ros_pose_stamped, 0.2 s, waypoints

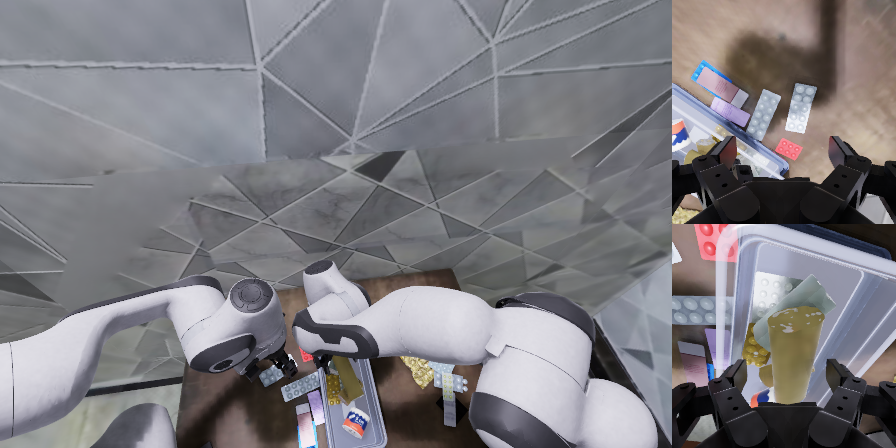R 264 31 85, -39 -16 -91, 40 -92 0, 73. L 243 196 209, 0 0 -100, 70 71 0, 85. Camera -42 72 1067, 63 -4 -77, -4 -100 1
right_pose: {position: {x: 0.2642, y: 0.0309, z: 0.0852}, orientation: {x: 0.956, y: 0.197, z: -0.211, w: 0.042}}
right_gripper: {position: 0.0730}
left_pose: {position: {x: 0.2433, y: 0.1957, z: 0.2086}, orientation: {x: 0.380, y: 0.925, z: 0.002, w: 0.001}}
left_gripper: {position: 0.0850}

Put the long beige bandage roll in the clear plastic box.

right_pose: {position: {x: 0.2617, y: 0.0091, z: 0.1383}, orientation: {x: 0.956, y: 0.195, z: -0.213, w: 0.045}}
right_gripper: {position: 0.0850}
left_pose: {position: {x: 0.2430, y: 0.1953, z: 0.2085}, orientation: {x: 0.381, y: 0.925, z: 0.001, w: 0.004}}
left_gripper: {position: 0.0848}
